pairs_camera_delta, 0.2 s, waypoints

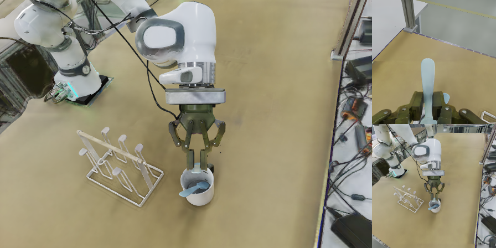R 27 95 637, 1 99 11, -100 0 7, 13. Camera 750, -12 -65 -75

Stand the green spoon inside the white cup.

position x=-3 y=+13 z=-3 rotation rx=-1.1 ry=+4.0 rz=+1.6 grip=-13
